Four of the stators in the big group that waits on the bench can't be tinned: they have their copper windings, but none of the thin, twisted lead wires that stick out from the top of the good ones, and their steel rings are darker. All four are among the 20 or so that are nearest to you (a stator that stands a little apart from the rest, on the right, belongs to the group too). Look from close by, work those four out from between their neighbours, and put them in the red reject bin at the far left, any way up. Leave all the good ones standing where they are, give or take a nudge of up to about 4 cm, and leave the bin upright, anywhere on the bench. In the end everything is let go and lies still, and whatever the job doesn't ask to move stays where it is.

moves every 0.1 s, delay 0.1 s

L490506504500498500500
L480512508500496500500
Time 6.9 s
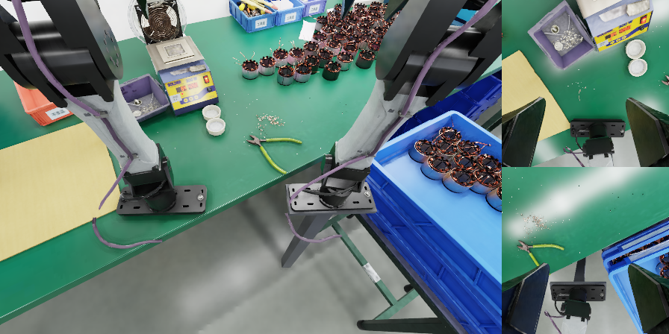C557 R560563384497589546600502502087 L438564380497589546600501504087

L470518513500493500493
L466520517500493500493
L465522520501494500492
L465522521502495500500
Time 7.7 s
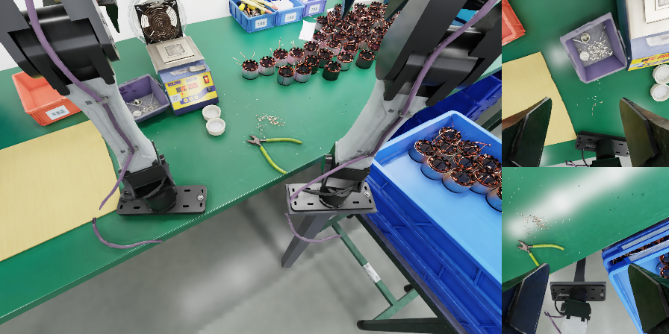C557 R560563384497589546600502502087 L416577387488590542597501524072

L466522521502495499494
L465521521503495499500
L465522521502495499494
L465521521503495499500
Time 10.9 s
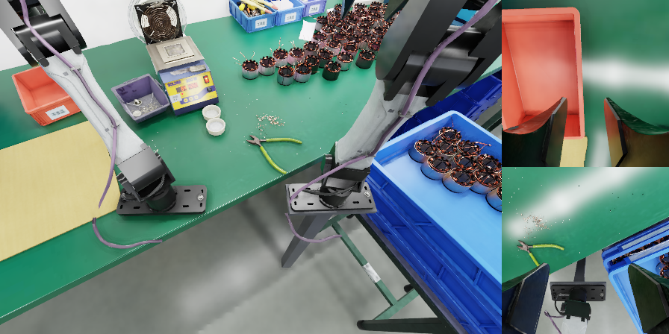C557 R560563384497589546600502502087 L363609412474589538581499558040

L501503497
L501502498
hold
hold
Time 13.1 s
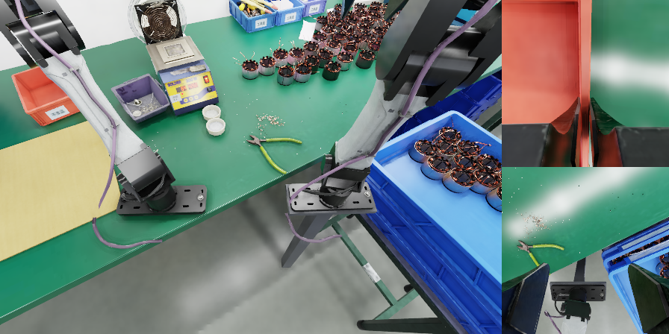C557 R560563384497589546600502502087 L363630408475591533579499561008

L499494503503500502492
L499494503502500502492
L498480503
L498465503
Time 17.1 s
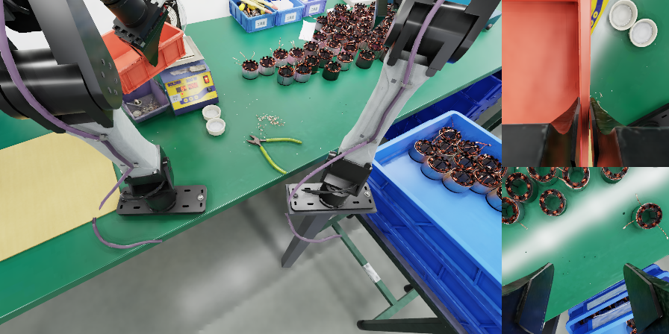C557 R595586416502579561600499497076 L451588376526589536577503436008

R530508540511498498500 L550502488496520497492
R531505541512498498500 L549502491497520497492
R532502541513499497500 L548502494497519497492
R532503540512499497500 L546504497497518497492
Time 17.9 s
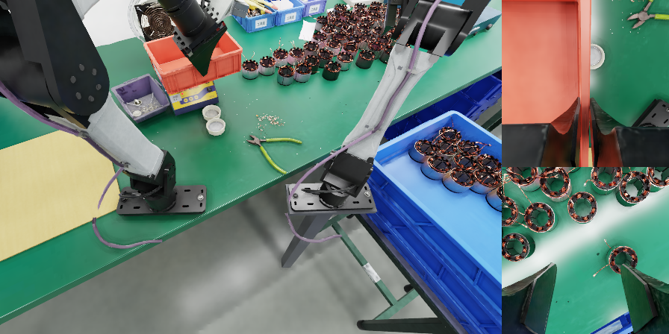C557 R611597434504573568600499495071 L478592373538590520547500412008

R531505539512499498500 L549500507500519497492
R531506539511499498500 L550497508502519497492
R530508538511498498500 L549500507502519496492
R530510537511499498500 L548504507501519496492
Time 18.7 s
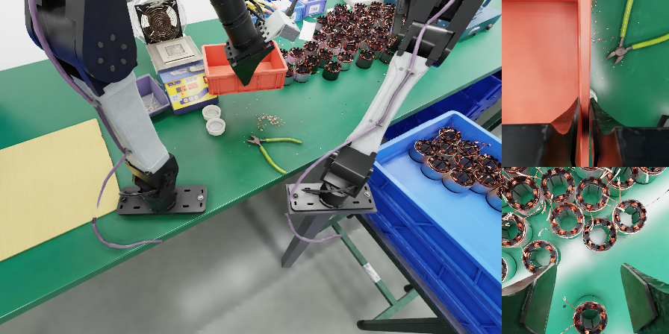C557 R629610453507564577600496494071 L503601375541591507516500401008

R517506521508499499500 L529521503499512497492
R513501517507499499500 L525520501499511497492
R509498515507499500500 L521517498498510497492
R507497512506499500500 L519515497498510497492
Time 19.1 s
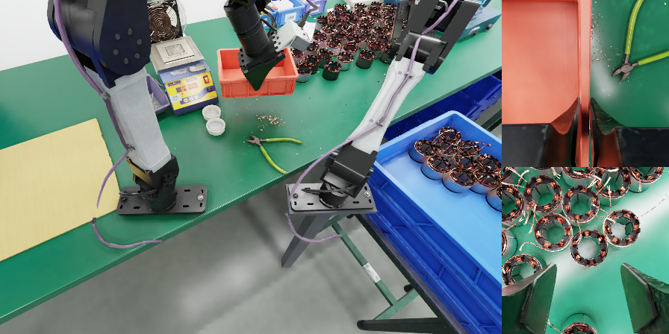C557 R633614457507561579600496494071 L509606377542591505510501401008

R507498511506499500500 L518514497497509498492
R507499510505499501500 L516513496497509498492
R506500509505499501500 L514512495497508498492
R505500507504499501500 L514511495497508498492
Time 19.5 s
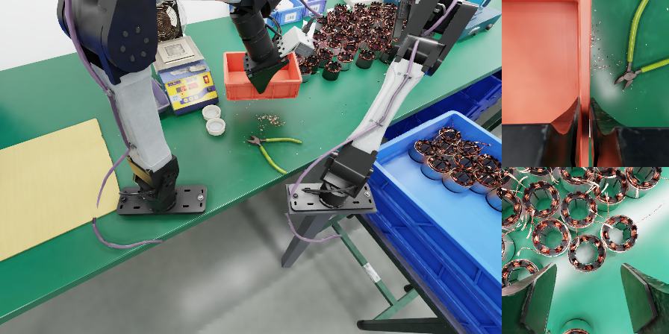C557 R634613458507560580600495494071 L511609378543590504507502400008

R503500505503499501500 L514511495497508498492
R503500505503500501500 L515512494496508499492
R503500505503500501500 L513511494496507499492
R503500505503500501500 L511508494496506499492
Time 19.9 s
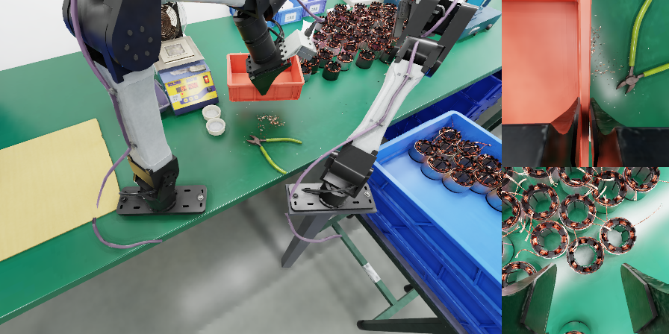C557 R634613458507560580600495495071 L513611378543590504505502400008

R503499504503500501500 L509505494497506498492
R502498503 L508504494497506498492
R501497502 L508504494497506498492
R500497501 L508505493496506499492
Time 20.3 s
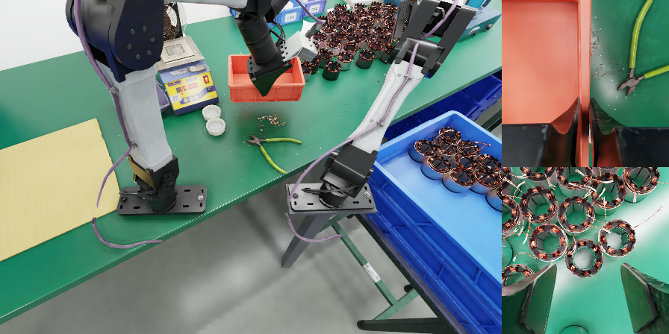C557 R635614459507558581600497494071 L513611378543590503504502400008

L507504494497505499492
L505503495497504499492
L502499498
L500497499
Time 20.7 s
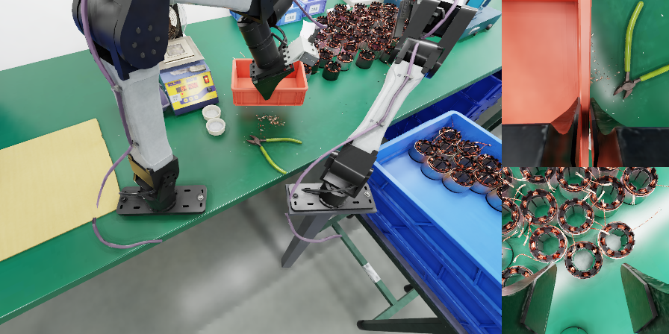C557 R635614459507557582600497494071 L515613377544590499500499400008

L499497500
L499498500
L499498501
L499498501
L499498500
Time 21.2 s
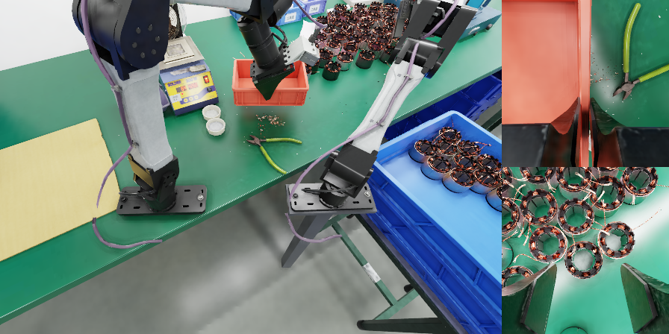C557 R635614459507557582600497494071 L516613377545589498499499400008

hold
hold
hold
hold
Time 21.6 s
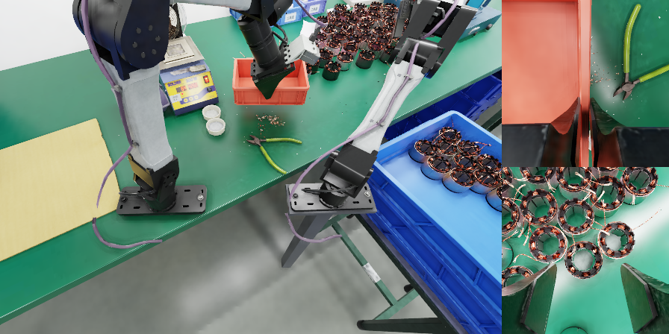C557 R635614459507557582600497494071 L516612377545589498499499400008

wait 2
R498510502498499501500 L499511502
R496520504497499501500 L498522502
R495528504496499502500 L497532501
R496537502494499503500 L498538500
R496538502494499503500 L499535502
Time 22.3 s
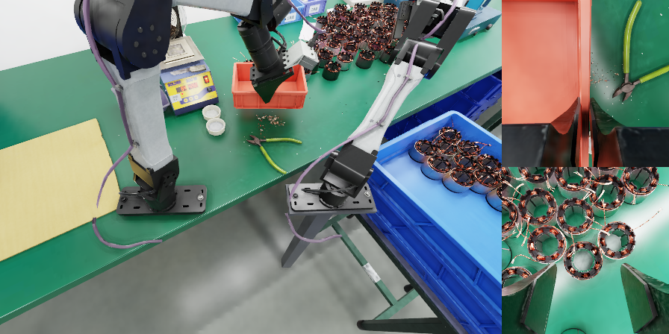C557 R635617460506558581600498494071 L515618376543590496499496400008

R496529502495499502500 L501524504
R496523501496499501500 L502518505503500498492
R496518502497499501500 L502517505503500498492
R496518502497499501500 L501519503
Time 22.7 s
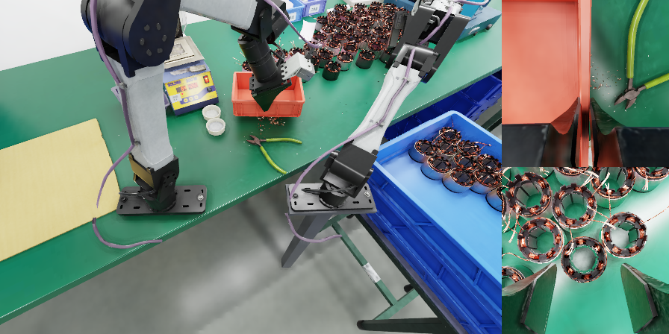C557 R635623460505561579600499494071 L515622376544590497499497400008

R496521502497499501500 L499520502
R496522501496499501500 L499519502
R496521501497499501500 L499517502
R496521502497499501500 L499516502
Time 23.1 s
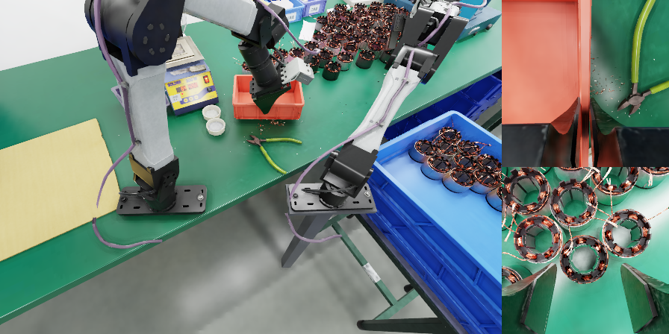C557 R635626460504562579600500494071 L515626376544590497499497400008

R496519502497499500500 L499515501
R496518502 L498513501
R496515502 L498511500
R496513502 L498510500
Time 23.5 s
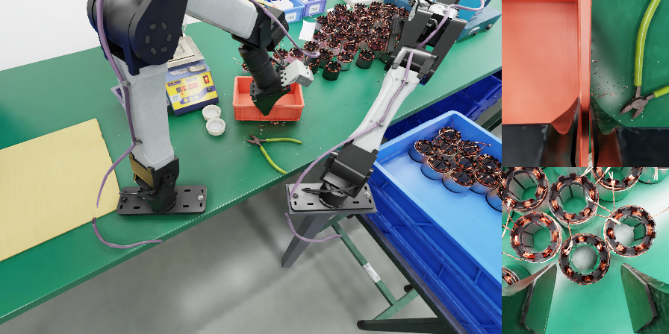C557 R635627460504562578600501495071 L515627377544590497499498400008

R497513502 L498510500
R497513502 L497510500
R497512502 L498508500
R499507501 L499504501
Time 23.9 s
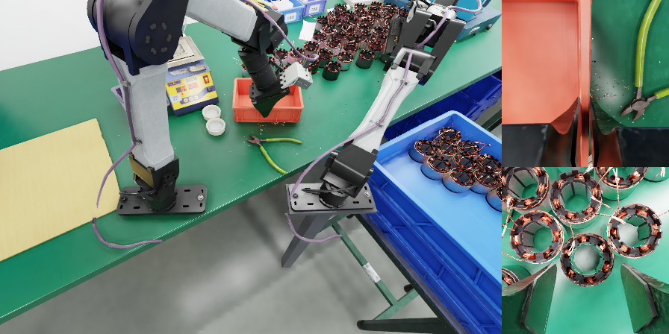C557 R634629460503563577600501495071 L515629376544590497498498400008

L499504500
R503496500 L498503499
R503495500 L498503499
R503496500 L498503499
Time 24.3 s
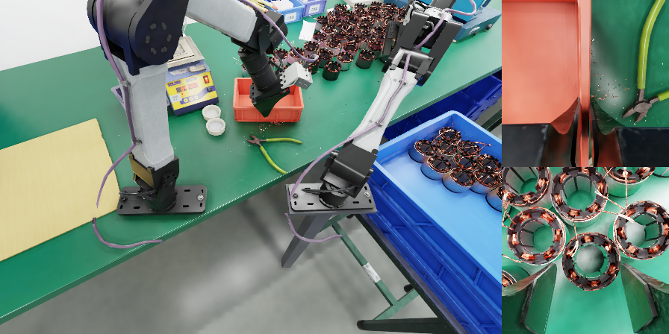C557 R634631460503564577600501496071 L516629377545589498498499400008

R502496500 L498503499
R501497499 L498503499
R501499499 L498503499
L498503499
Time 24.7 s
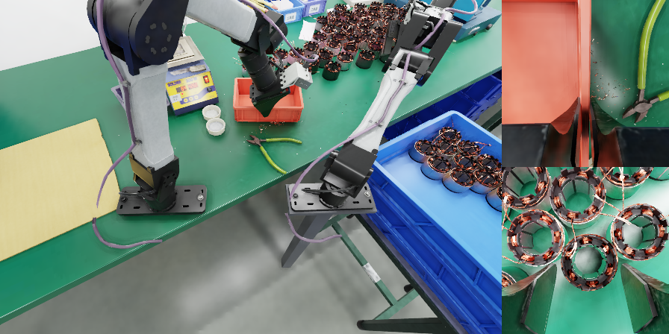C557 R634631460504564577600500496071 L516629377545589498498499400008

L498503499
R500499499500500501460 L498503499500500501527
R500499499500500501460 L498503499500500501527
R500499500500500501460 L498502498499500501522
R498499500500500501460 L498499499
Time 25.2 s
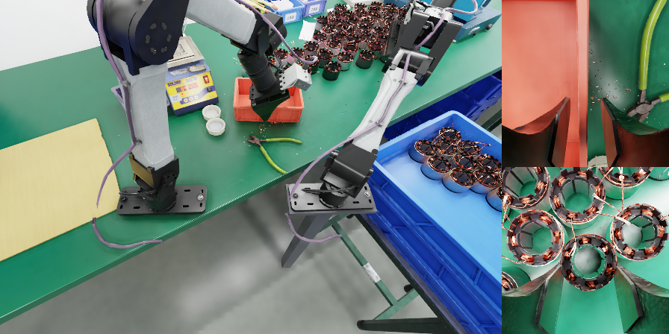C557 R634631460504564577600500495054 L515630377545589499498499400034

R498500500500500501460
hold
L499499498
R502487502503500499490 L499482498
R504475505506500497490 L498464498500499501500
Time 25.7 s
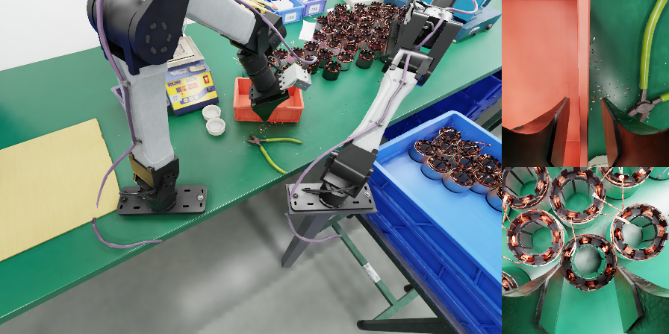C557 R634631460504564577600500495054 L515630377545589499498499400034

R504455506510500495490 L494448499500495500500
R504435506513500493490 L488438498501491500500
R501417503514500493490 L476437494501485500500
R502418505514499493490 L479452493501486500500
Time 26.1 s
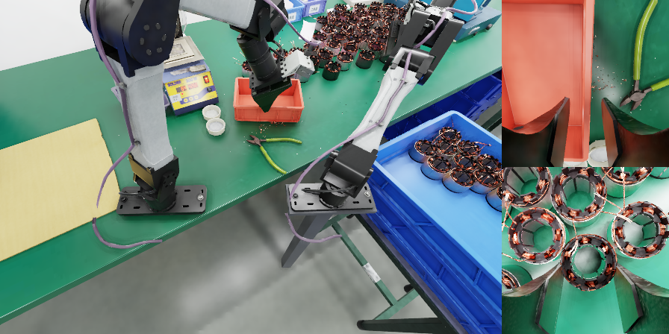C557 R633629459504564577600500495054 L514617378546589501503499400034

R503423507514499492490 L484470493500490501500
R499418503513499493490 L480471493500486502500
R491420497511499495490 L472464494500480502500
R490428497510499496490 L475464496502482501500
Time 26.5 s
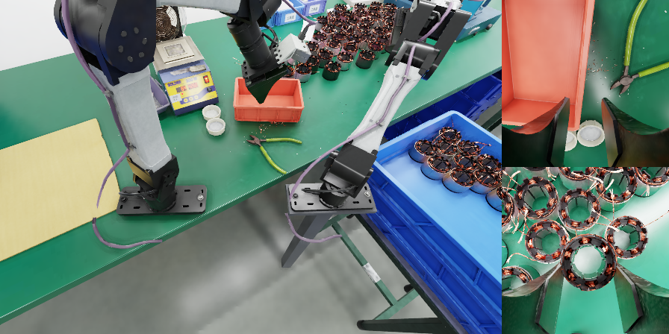C557 R634619460506560580600497495054 L510612376545589503512498401034

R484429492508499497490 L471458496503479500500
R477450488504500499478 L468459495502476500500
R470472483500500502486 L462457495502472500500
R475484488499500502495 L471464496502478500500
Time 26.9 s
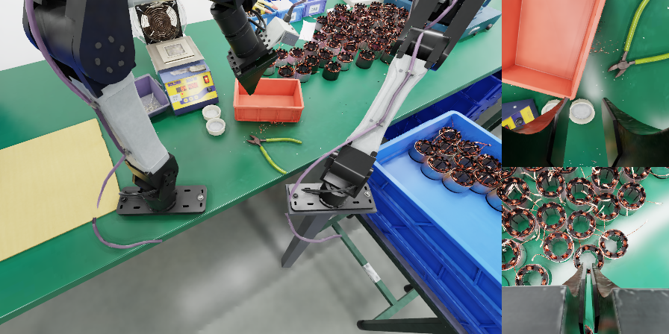C557 R630602456507556583600495495000 L500602376543589514534498406034

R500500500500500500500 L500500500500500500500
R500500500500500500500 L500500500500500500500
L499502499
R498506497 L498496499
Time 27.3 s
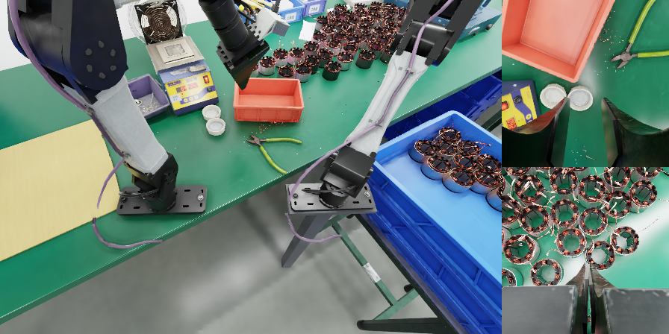C557 R627600457506555583600495497000 L497601376541590515539497408034

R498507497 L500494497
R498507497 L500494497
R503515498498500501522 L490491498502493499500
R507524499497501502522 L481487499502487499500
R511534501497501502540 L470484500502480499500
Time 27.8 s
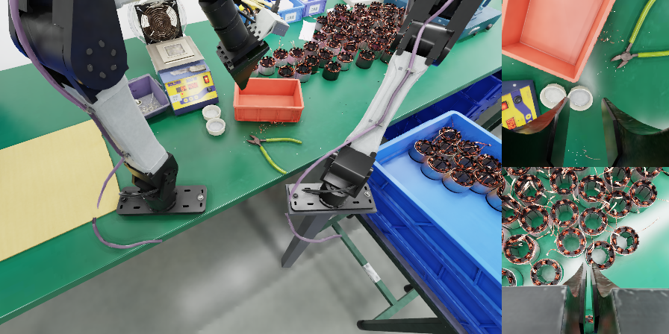C557 R627600457506555583600495497020 L496601376541590516542497409034

R516543502496501503527 L464481499502475499500
R519541503497501502536 L460482498501473500500
R519532505499501501522 L459483496500472501500
R514518505500500500519 L459485495500472502500
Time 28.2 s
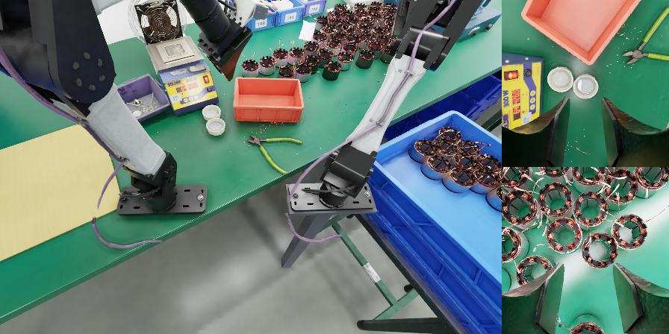C557 R631614456505561579600499495065 L485595379538588528562498422034

R510508505502500499508 L459486494500472502500
R506503504502499499505 L459485494500471502500
R504503502 L459485495500471502500
R504503502 L459484495500471501500
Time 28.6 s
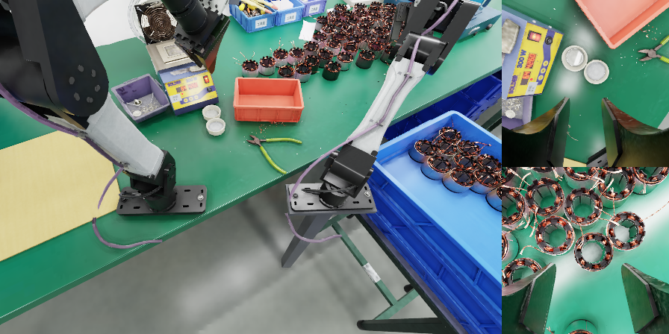C557 R632615457506560580600498494072 L474592379529588537581498441034

R504503502 L459482496501471501500
R504503502 L460479497502471501500
R504503502 L461475498503472501500
R503501502 L463474499504473501500
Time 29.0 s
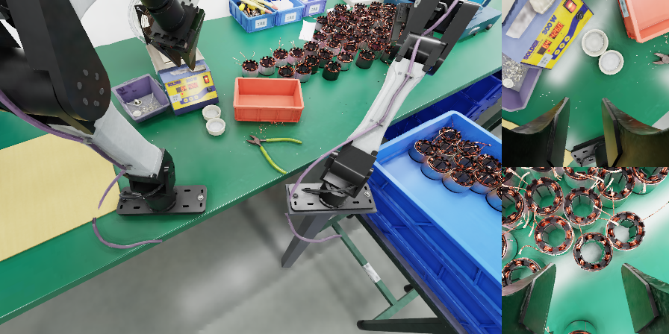C557 R633616457505560580600499495072 L462590379518589541594497465034

R502499502 L467476499504476502500
R500497502 L472478497503479502500
R500498501 L477480497503482502500
L480482497503484502500
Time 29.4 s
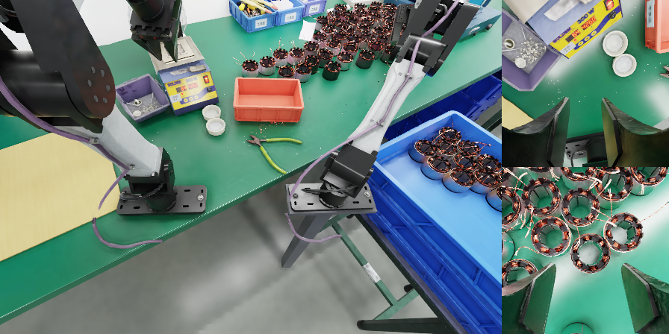C557 R634616458505559580600498495072 L453586380509589544599497485034

L483485497503487502500
L485485497503488502500
L486485498503489502500
L489486499503491502500
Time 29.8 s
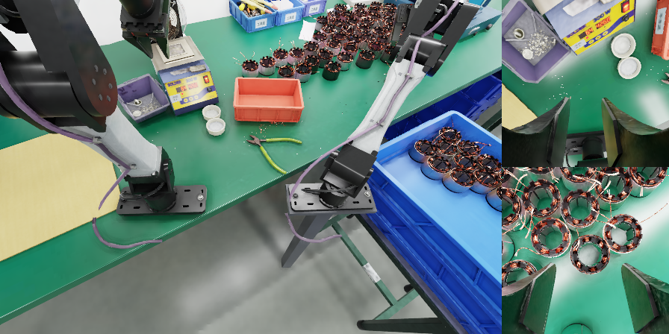C557 R634616458505559581600498495072 L450584379505589545600497494034

L489487499503492502500
L488487499503491502500
L489487499503491502500
L491488499503493502500
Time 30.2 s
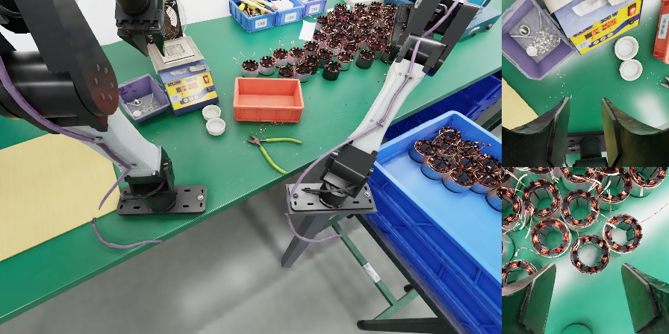C557 R634616458505559581600498495072 L448583379503589546600497499034

L493490499502495502500
L494490498502496502500
L495490499502496502500
L495491499502496502500
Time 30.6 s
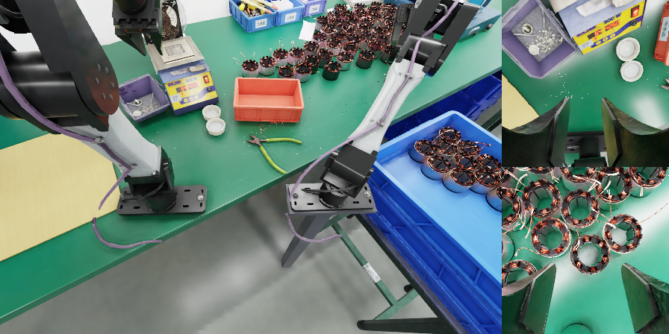C557 R634616458505559581600498495072 L447583379502589546600497501034

L496492499502496502500
L497495499501497502500
L498496499
L500497499
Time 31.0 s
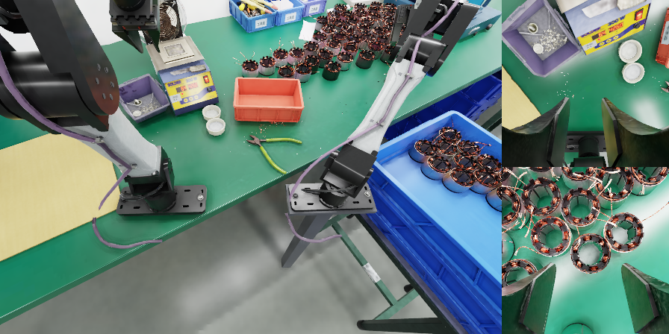C557 R633617458505559580600498495072 L446581379499588547600499504034

R500498500
hold
hold
hold
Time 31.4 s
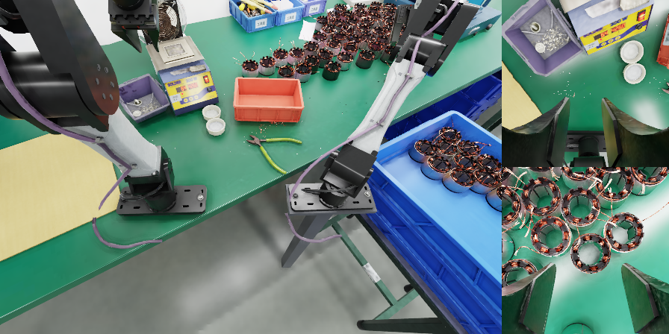C557 R633617458505559580600498495072 L446581379498588547600499505034

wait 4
R501507502499500500500
R502516504
R503524505497500500500
R503530505497501501500
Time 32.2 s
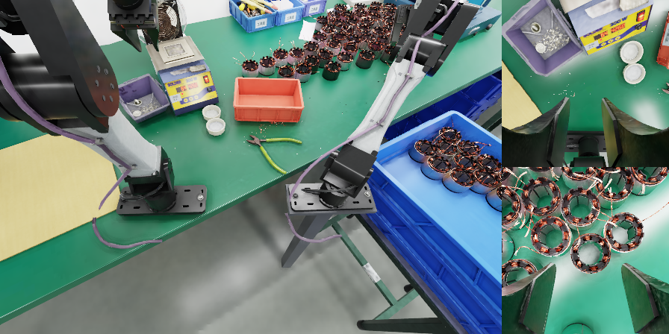C557 R634617458505559580600498495072 L446581379498588547600499505034

R503533504496501501500
R502526502497501501500
R503521503
R503518503498501499500
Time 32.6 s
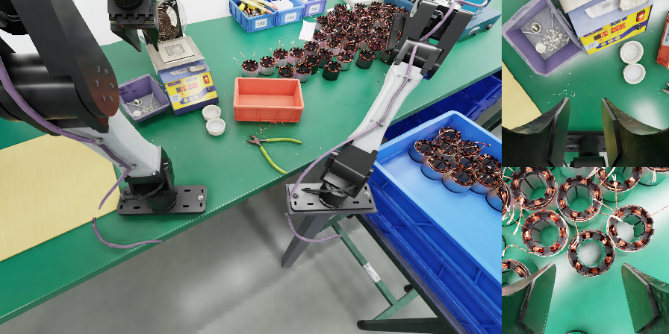C557 R634624458504562579600500495072 L446581379498588547600499505034

R503519503
R503521503498501500500
R503520503
R503520503
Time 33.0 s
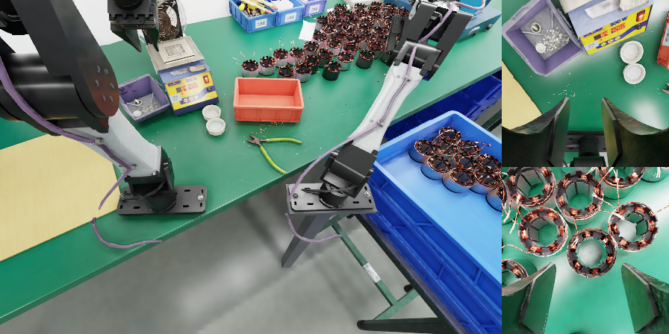C557 R634627458503563578600501495072 L446581379498588547600499505034

R503519503498501499500
R503517503
R503517502
R503513502
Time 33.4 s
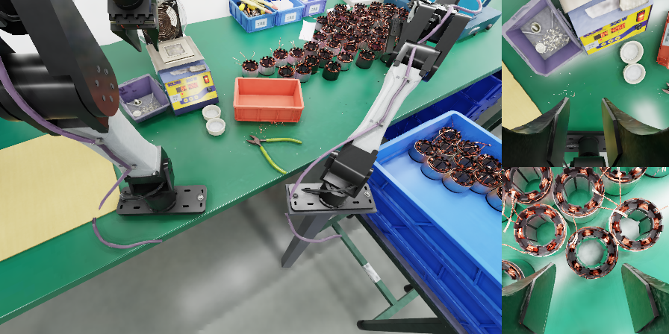C557 R634629458503563577600501495072 L446581379498588547600499505034

R504509503
R504508503
R503508502
R502507500
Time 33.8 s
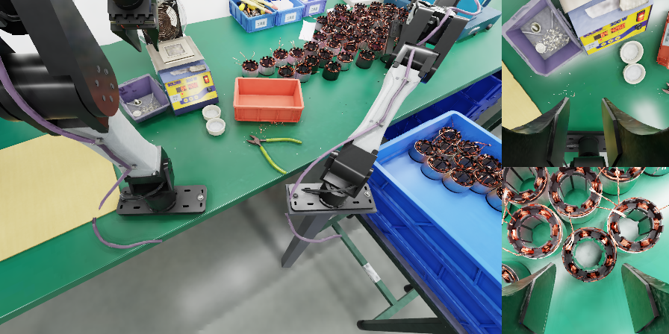C557 R635630458504564577600500494072 L446581379498588547600499505034

R501504500
hold
R500498501
R499498501
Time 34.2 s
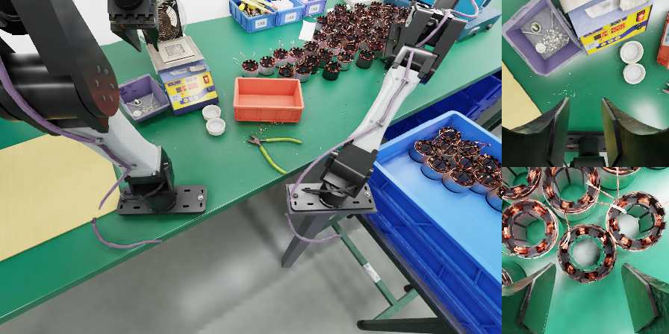C557 R635632458505564577600500494072 L446581379498588547600499505034

hold
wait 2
R499499503
R498499506
R498499508
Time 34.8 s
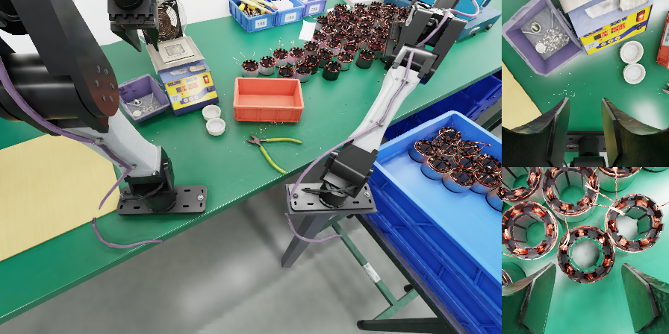C557 R636630459506563578600499494072 L446581379498588547600499505034

R495503507
R493506503497500503500
R492509500496500504500
R492509498496500504500
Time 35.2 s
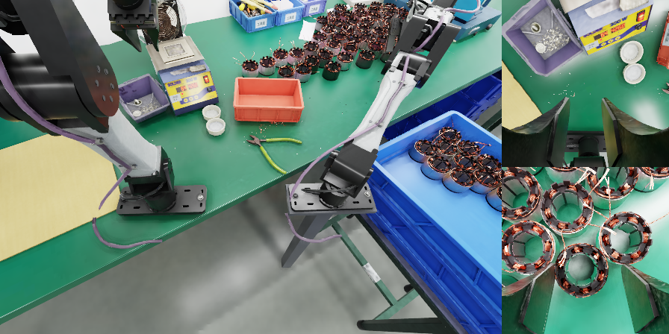C557 R637629462507561579600497494072 L446581379498588547600499505034

R492508497496500504500
R492507497496500504500
R492507497497500504500
R493506497497500503460
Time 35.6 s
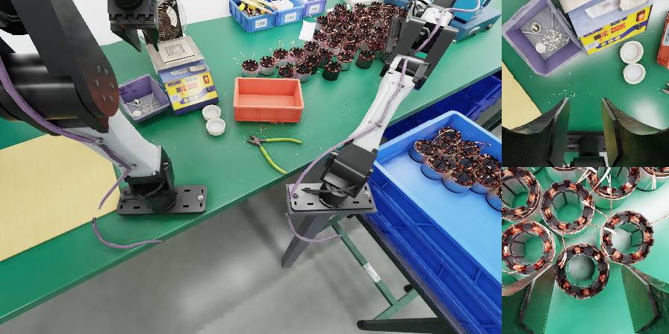C557 R637629463506562578600497494072 L446581379498588547600499505034

R493506497498500503460
R495505497498500502460
R497505497498500502460
R497505496498500502460
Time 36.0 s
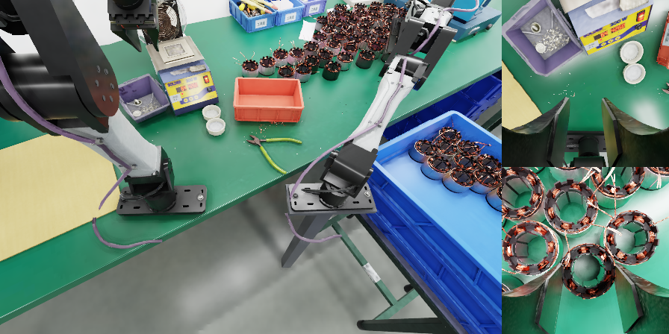C557 R636629463506562578600498494054 L446581379498588547600499505034

R497505497498500502460
R499493500501500500490
R501480503505500498490
R501461504508500496490
R502441505511499495490
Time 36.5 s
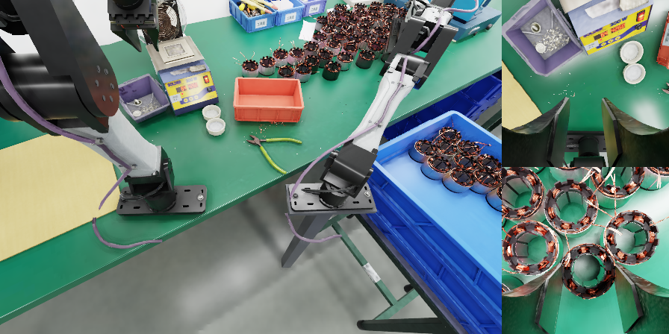C557 R635630462506562578600498494054 L446581379498588547600499505034

R500422504512499494490
R502423506513499493490
R503424508513499492490
R506425512515499491490
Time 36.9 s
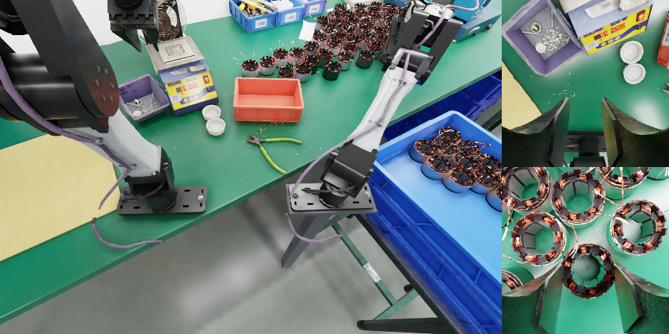C557 R633629460504565576600501494054 L446581379498588547600499505034

R508427514516499490490
R510428514516499490490
R511427514516499490490
R511429514516499490490
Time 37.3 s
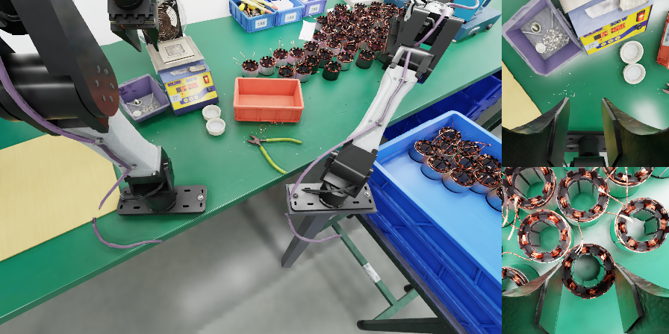C557 R632626460504564577600501494054 L446581379498588547600499505034

R507417511517499490490
R499419505514499491490
R490429498511499493490
R481455491506499497490
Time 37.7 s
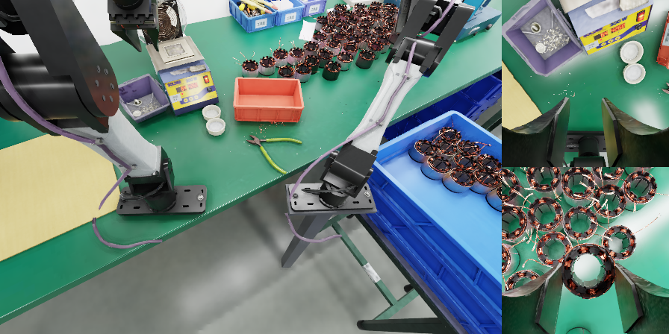C557 R633602461509553584600493494054 L446581379498588547600499505034

R474483488
R471505489498499502490
R471515490497499502490
R472514490
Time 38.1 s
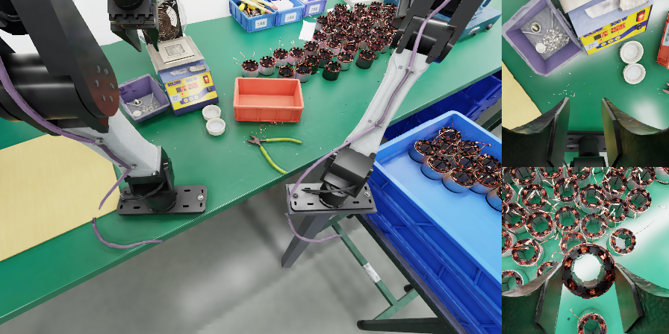C557 R622596455506554584600495496054 L446581379498588547600499505034

R472508488
R472502487502502497490
R472497488503503496490
R472497488503503496490
